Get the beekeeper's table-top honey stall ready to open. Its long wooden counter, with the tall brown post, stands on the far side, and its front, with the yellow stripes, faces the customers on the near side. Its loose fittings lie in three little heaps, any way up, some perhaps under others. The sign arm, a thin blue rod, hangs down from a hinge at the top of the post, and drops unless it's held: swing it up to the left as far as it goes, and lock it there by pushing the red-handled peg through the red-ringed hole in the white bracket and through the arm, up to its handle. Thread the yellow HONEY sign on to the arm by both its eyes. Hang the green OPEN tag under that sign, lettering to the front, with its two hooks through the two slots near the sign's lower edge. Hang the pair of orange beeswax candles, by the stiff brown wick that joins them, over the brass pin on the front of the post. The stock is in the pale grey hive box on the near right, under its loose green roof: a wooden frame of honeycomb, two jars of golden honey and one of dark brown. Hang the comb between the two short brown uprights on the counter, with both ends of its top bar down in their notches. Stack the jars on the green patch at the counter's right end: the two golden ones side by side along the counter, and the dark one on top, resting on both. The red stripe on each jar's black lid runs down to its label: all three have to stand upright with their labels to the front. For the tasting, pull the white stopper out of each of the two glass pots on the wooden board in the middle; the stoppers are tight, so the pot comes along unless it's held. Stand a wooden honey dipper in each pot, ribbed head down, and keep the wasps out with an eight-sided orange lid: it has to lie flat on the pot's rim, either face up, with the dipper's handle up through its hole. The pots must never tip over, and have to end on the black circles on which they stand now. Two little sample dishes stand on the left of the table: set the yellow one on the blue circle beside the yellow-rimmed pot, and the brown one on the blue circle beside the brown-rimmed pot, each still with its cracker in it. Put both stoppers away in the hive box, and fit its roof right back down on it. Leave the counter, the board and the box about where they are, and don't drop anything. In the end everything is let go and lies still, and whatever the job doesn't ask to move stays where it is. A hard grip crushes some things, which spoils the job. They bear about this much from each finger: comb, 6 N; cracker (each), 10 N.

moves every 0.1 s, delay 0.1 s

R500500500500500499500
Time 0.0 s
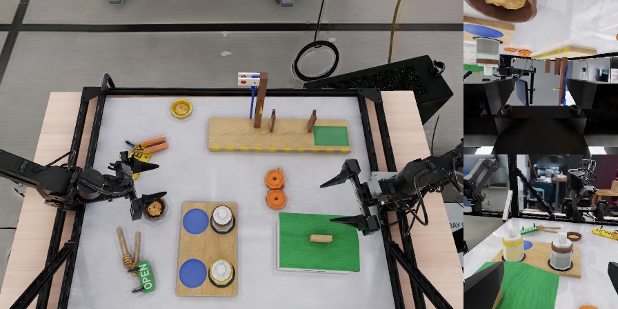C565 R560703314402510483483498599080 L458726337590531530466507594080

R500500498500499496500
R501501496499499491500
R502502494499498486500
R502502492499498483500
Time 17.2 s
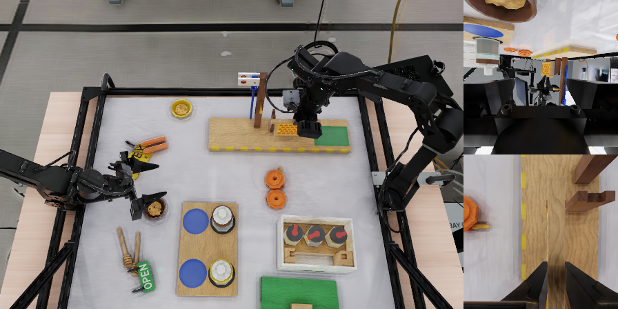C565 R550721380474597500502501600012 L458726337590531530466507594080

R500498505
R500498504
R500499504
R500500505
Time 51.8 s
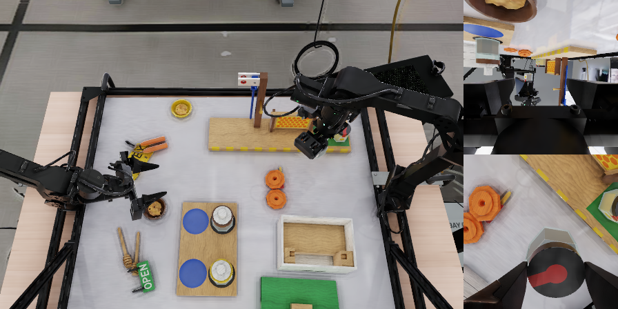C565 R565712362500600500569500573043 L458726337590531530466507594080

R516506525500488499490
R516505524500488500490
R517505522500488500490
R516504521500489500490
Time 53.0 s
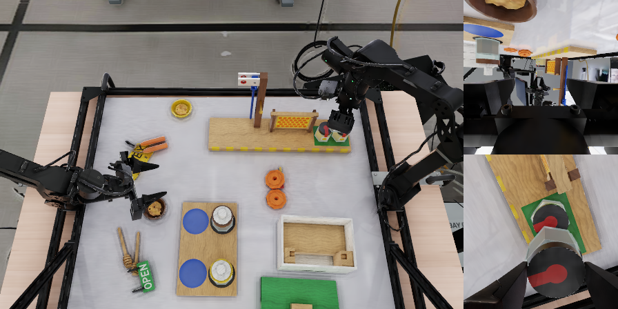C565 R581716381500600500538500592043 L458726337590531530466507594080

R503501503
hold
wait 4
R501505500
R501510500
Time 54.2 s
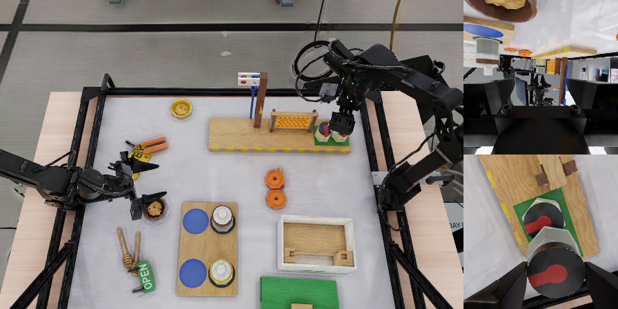C565 R582721381500600500538500593043 L458726337590531530466507594080

R500503500
hold
R501500499500499500514
R500500499500500500510
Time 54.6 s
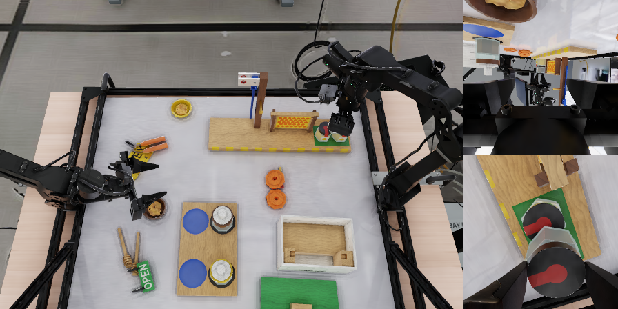C565 R582721381500600500537500593045 L458726337590531530466507594080

R500501500500500499507
hold
hold
hold
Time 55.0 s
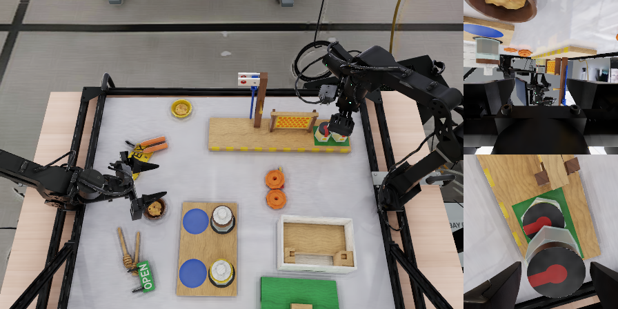C565 R581721382500600501537499593052 L458726337590531530466507594080

R497483497
R494466494
R486459487
R481461484
R487476489500500501483
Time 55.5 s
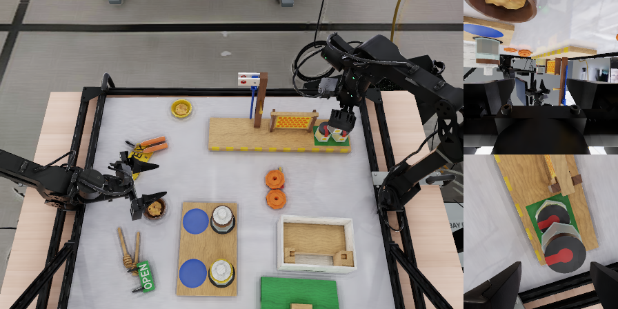C565 R576707377501600501537499593052 L458726337590531530466507594080

R496491497499500500483
R500500500499500500490
hold
hold
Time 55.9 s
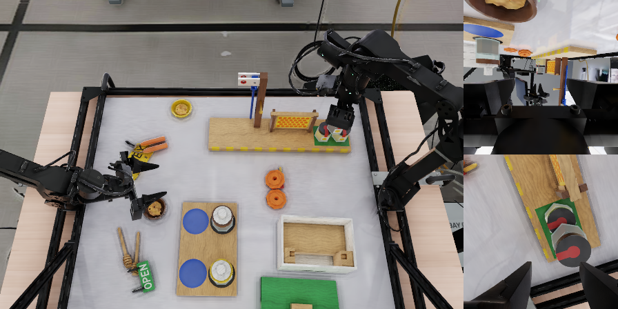C565 R576705376501600500538500593036 L458726337590531530466507594080

hold
hold
L501500499
L505498496500502501500
L511497492501505501500
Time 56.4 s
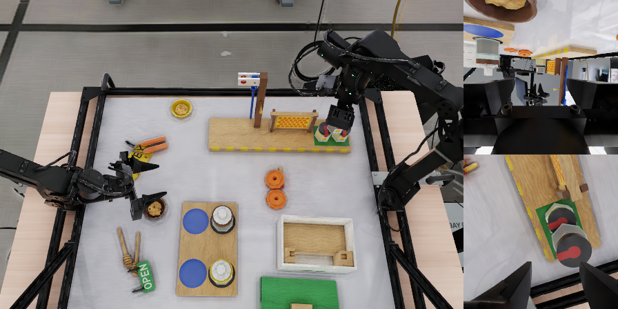C565 R576705376501600500537500593036 L460725336590532529467506594080

L517496488501508501500
L521496484501510502500
L525497481502511503500
L529500479502512502500
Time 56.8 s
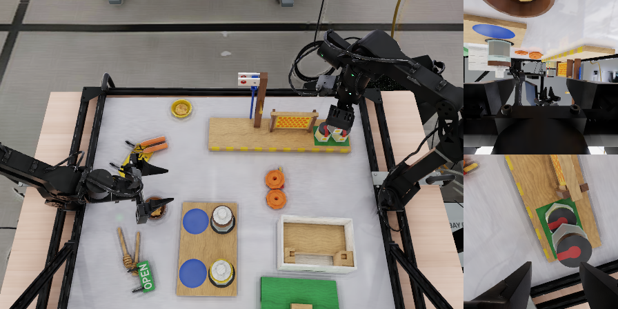C565 R576705376501600500537500593036 L467725331591536519478504598080

L531503478502513502500
L531506478502513502500
L531510479502513502500
L529513480501513501500
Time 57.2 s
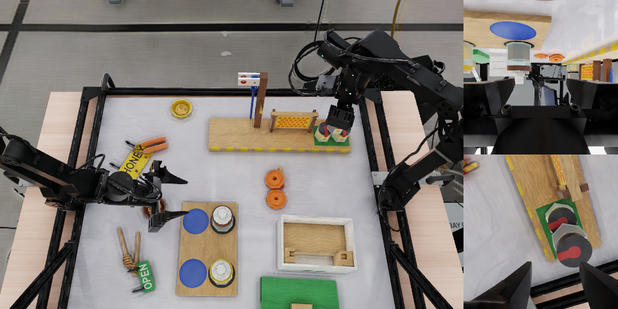C565 R576705376501600500537500593036 L479728322592538503496501600080

L526515481501512501500
L522515483501510501500
L518514486501509500500
L513512490501507500500
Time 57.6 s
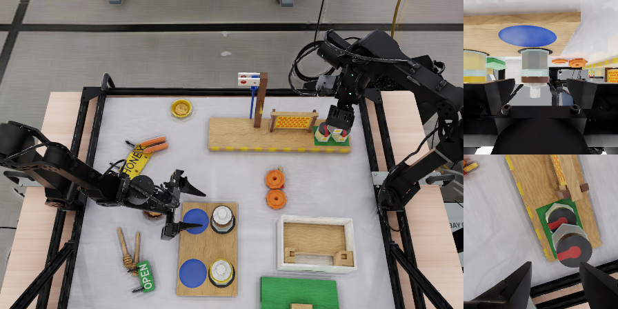C565 R576705376501600500537500593036 L488734316591540490510501599080

L508507494501504500500
L503503497
hold
hold
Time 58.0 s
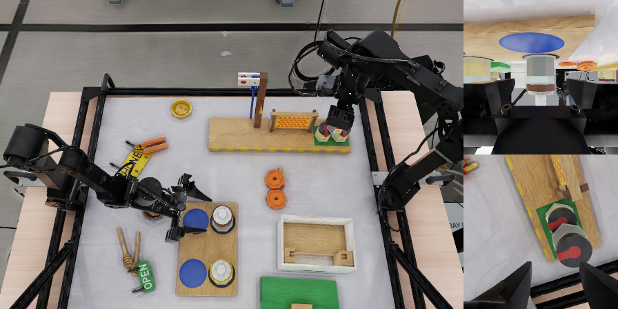C565 R576705376501600500537500593036 L490736314591540487514501599080

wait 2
R496500500501499500500
R484501500502497501500
R466503499503494503500
R448506495504492505500
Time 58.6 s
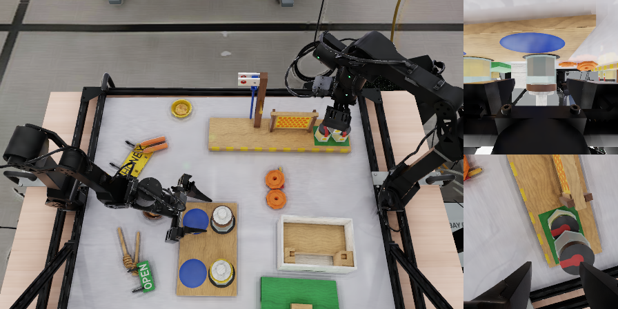C565 R569706376499600502533499594036 L490736314591540487514500599080

R434508487504490507500
R424509476504489508500
R417510462503487509500
R416511448502486511500
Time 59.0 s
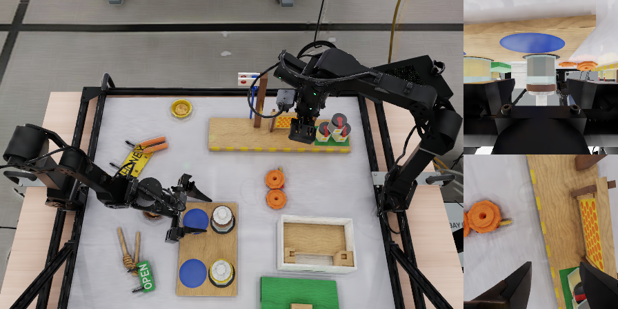C565 R540709366488599506518496598036 L490736314591540487514500599080

R419512435501486511500
R426513426500487511500
R438513420498488510500
R451512421497489509500
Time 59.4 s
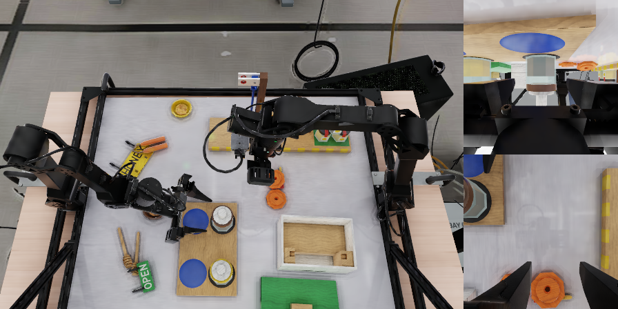C565 R509716333471596501497498600036 L490736314591540487514500599080

R464510429497490507500
R476508444498492505500
R487505467499496503500
R495502487
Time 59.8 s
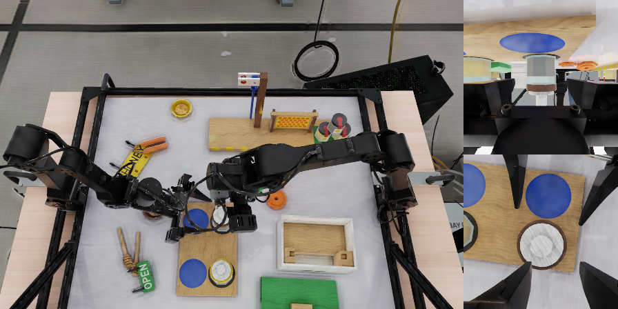C565 R500719313466594496488500599036 L490736314591540487514500599080

R499500498
hold
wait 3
R498504500 L505500500
R496508501 L509500499
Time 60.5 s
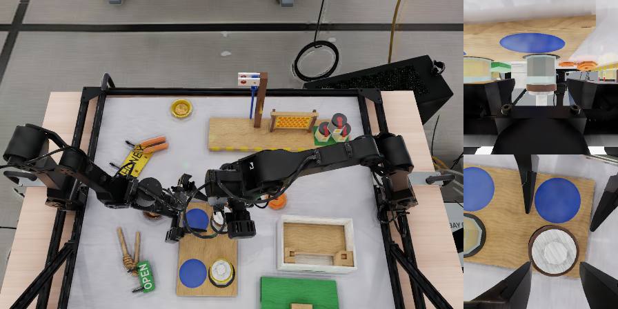C565 R500719313465594496488500599036 L490736314591540487514500599080

R497508501 L508501499
R497507500 L507502499
R497507500 L507503499
R497507500 L508502499500500499500
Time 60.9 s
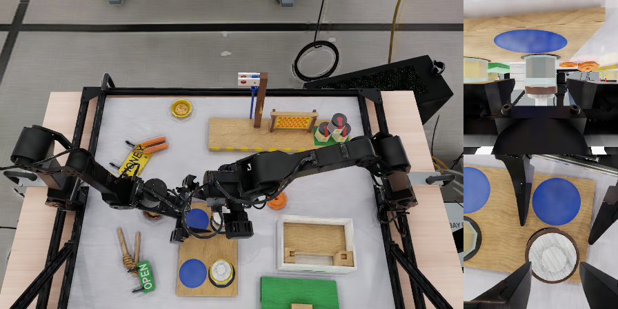C565 R499722314465594496489500599036 L493737314591540487514500599080

R498504500 L505501499
R498504500 L505501499
R498505500 L505502499
R498505500 L505502500
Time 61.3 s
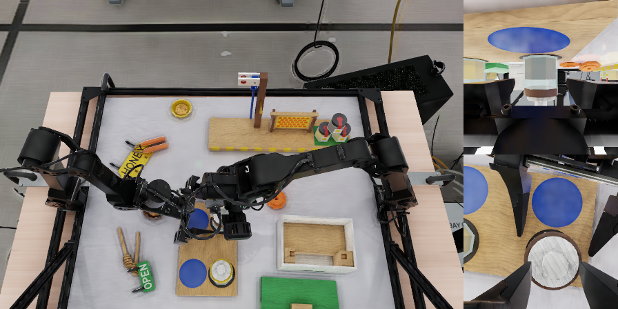C565 R498724313465594496489500599036 L496738313591539487514500599080

R498505500 L505502499
R499504500 L504501499
R499504500 L504501500
R499503500 L504502500
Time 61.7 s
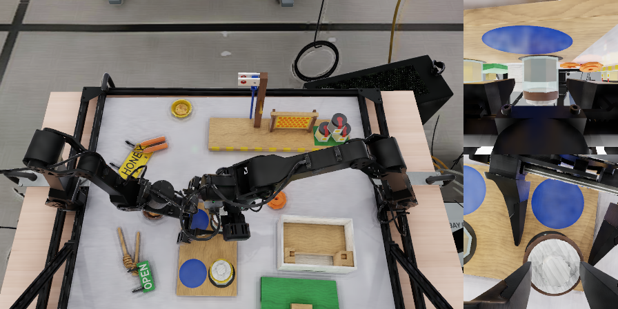C565 R497726313465594496489500599036 L497738313591539487514500599080

R499503500 L504502499
R499502499 L504502499
R499502500 L503502499
R499503500 L503502499
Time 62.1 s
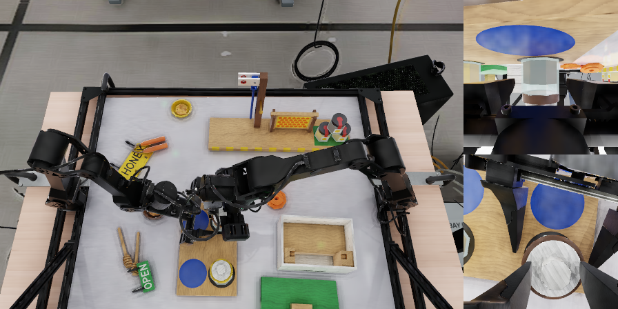C565 R497727313465594496489500599036 L499739313591539487514500599080

R499503500 L502501499
L503501500
L504501500
L504502500
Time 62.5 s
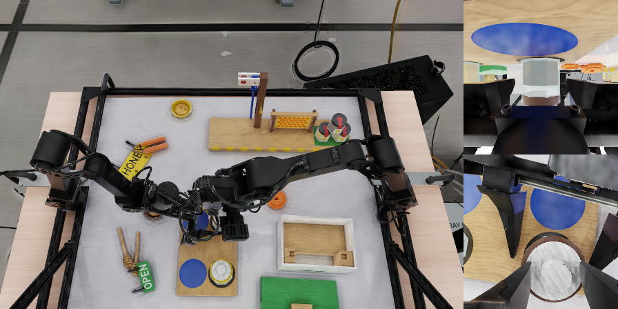C565 R497727313466594496489500599036 L500739313591539487514500599080

L502501500
hold
R500500500500500499475 L500500500500500500469
R500499500500500500475 L499501499500500500469
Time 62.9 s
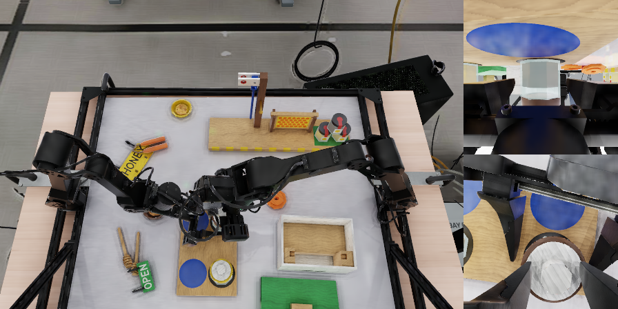C565 R497727313466594496489500599027 L501739313591539487514500599069

R500500500500500500484 L500500500500500500481
R501500500500500500491 L500500500500500500492
R500500500500500500491 L500500499499500500491
R500500500500501500491 L500500500500500500491
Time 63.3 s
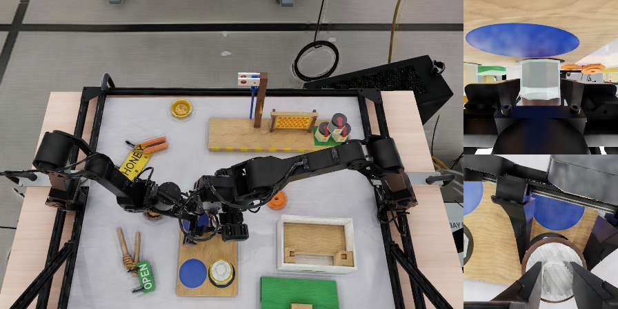C565 R497727313465594496489500599020 L501739313591539487514500599058

hold
hold
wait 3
R500497500
R500493500
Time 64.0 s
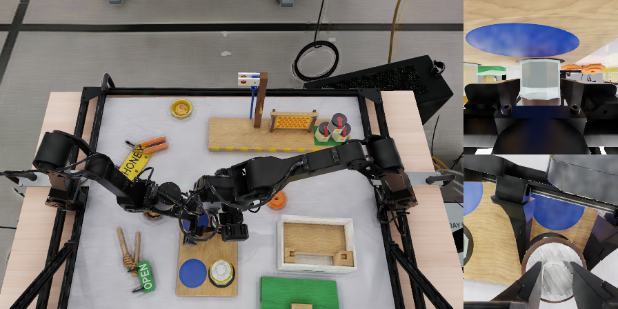C565 R497727313466594496489500599020 L501739313591539487514500599058

R500489500
R500487500
R500476500
R500467500 L499503500
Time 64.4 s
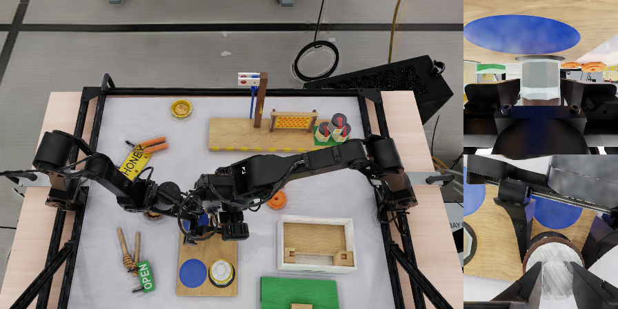C565 R497722313466594496489500599020 L501739313591539487514500599059

R500478500
R500493500
hold
hold
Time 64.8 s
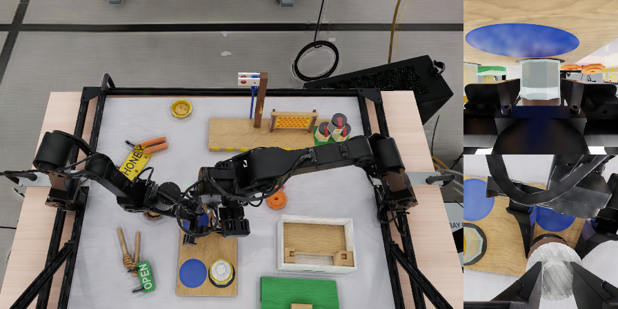C565 R497716313465594496489500599020 L501739313591539487514500599059

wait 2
R502499498
R512497492500502499490
R524496485500503499490
R536495480500505499490
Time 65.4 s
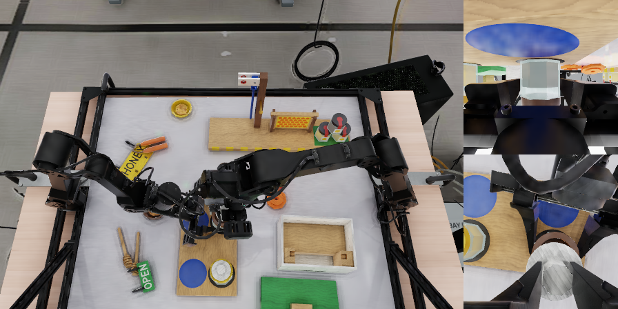C565 R502715311466594497491500600020 L501739313591539487514500599058

R546496479500507499490
R553497479499508499490
R558500482500509499490
R559503487500509500490
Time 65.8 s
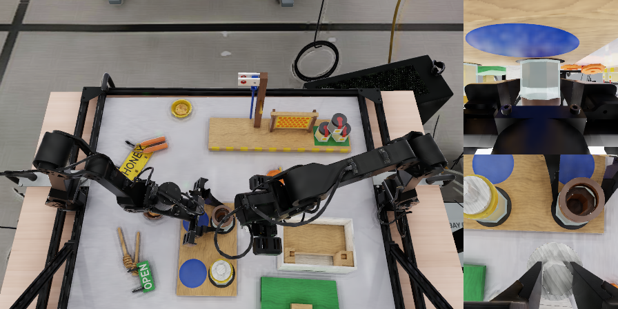C565 R522714303468595501502500600020 L501739313591539487514500599058

R557507492500508501490
R551510497500507501490
R543510500500506501490
R532508501500505501490
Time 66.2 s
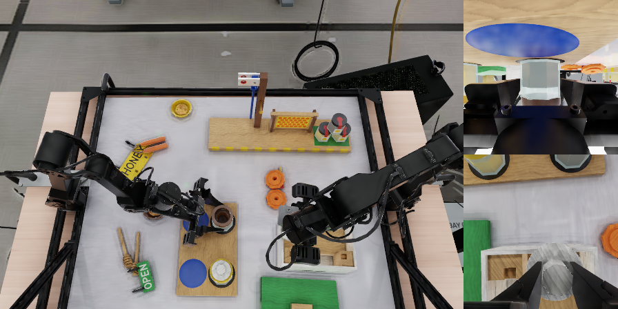C565 R544717301467594505513499599020 L501739313591539487514500599058

R519505501500503501490
R507502500
hold
hold
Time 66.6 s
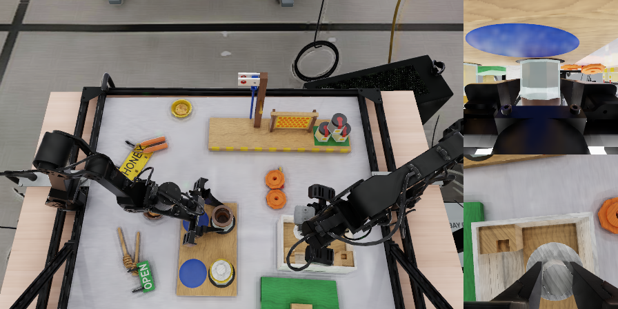C565 R548718301466594506515500599020 L501739313591539487514500599058

hold
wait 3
R500505501 L500500501500500500522
R500511500500500501490 L500500500500500500522
R500514500 L500500500500500500516
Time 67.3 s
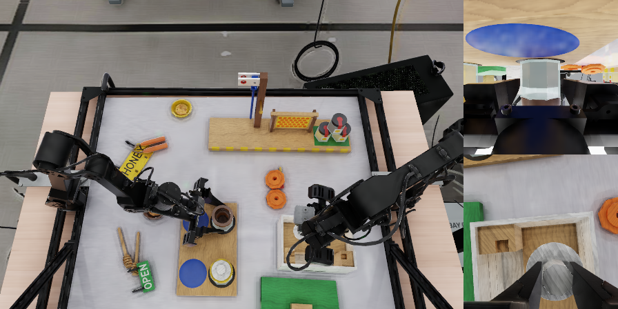C565 R548720301466594506515500599020 L501739313591539487514500599077

R500513500
R499514500
R499514500
R500514500
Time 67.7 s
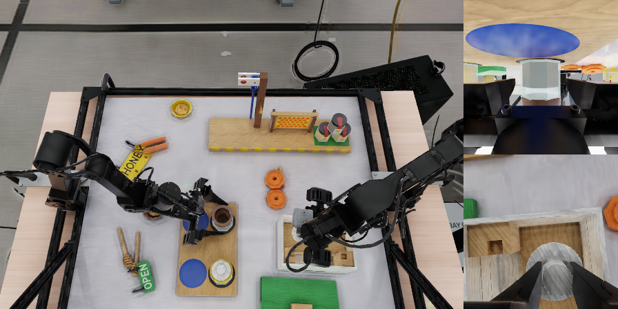C565 R548726301465594506515500599020 L501739313591539487514500599079

R500513500
R500515500
R500514500
R500513500
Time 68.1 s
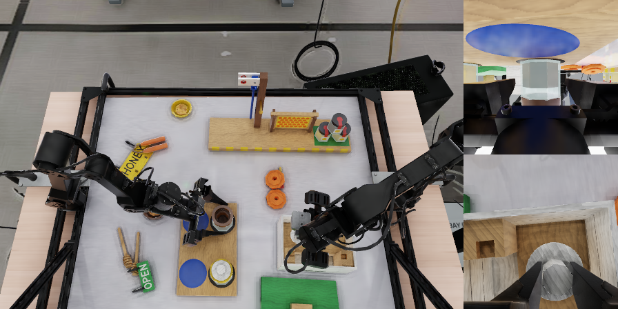C565 R548731301465594506515500599020 L501739313591539487514500599079

R500513500
R500509500
R500505500
hold
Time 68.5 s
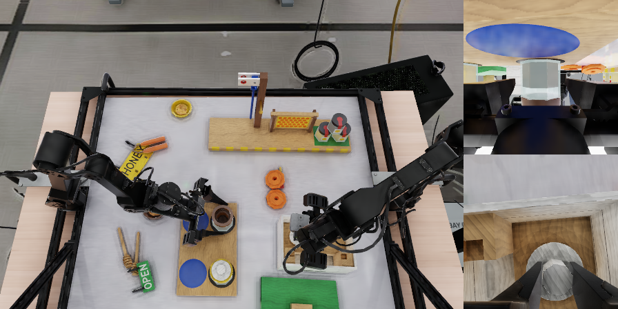C565 R548735301465594506515500599020 L501739313591539487514500599079

hold
R500500500500500500514
R500500500500500500513
R500501500500500500510
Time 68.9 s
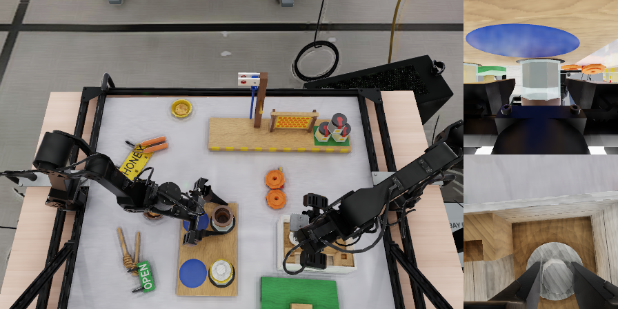C565 R548735301465594506515500599031 L501739313591539487514500599079

hold
hold
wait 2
R500483500 L493488501
R500466500 L485476503
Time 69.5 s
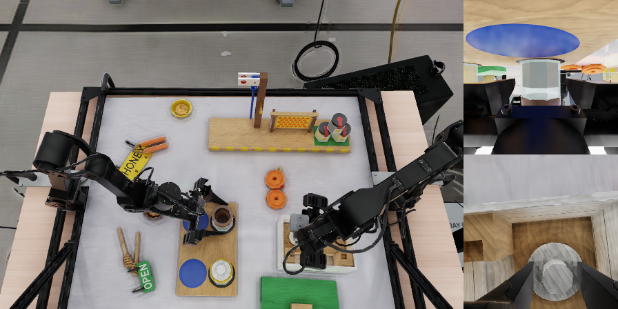C565 R547731301465593506515500599032 L499736313591539487514500599079

R494459497 L487468501
R490461495 L493467499
R483463492 L496467492
R480464491 L496468486
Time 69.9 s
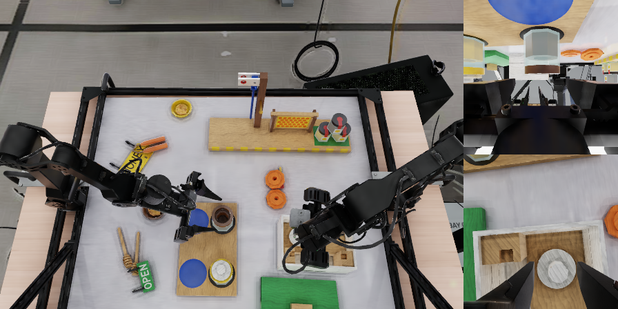C565 R542715299465593506515500599032 L496724311591539486515500599079

R478465490 L495468482
R479465490 L495469482
R488479494 L497481489
R496491498 L499491497
